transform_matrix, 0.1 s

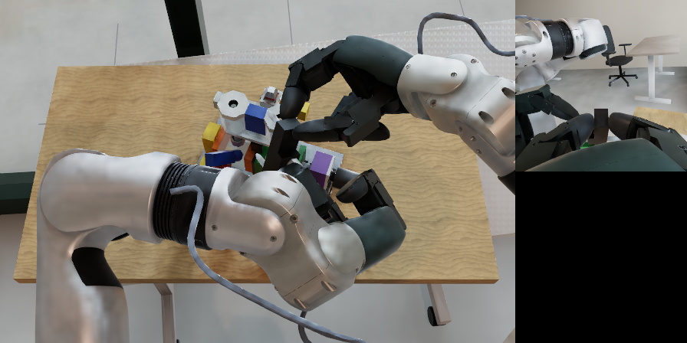R 291 -15 340, -50 85 -15, 86 47 -19, 13, tips -25 69 122, -23 89 119, -53 37 50. L 244 -18 312, 86 47 -22, 2 -46 -89, 35, tips 19 59 120, 22 102 118, 49 35 47. Camera 1 3 803, 46 3 -89, 1 -100 -3
right matrix: 0.089 0.863 -0.498 0.291 0.222 0.470 0.854 -0.015 0.971 -0.186 -0.150 0.340; gripper: 0.013; thumb: -0.025 0.069 0.122; index: -0.023 0.089 0.119; middle: -0.053 0.037 0.050
left matrix: 0.516 0.019 0.856 0.244 -0.755 -0.461 0.466 -0.018 0.404 -0.887 -0.224 0.312; gripper: 0.035; thumb: 0.019 0.059 0.120; index: 0.022 0.102 0.118; middle: 0.049 0.035 0.047

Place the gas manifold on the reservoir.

right matrix: 0.088 0.863 -0.497 0.291 0.224 0.470 0.854 -0.014 0.971 -0.186 -0.152 0.340; gripper: 0.000
left matrix: 0.539 0.034 0.841 0.249 -0.748 -0.439 0.498 -0.021 0.386 -0.898 -0.211 0.311; gripper: 0.032; middle: 0.049 0.035 0.046
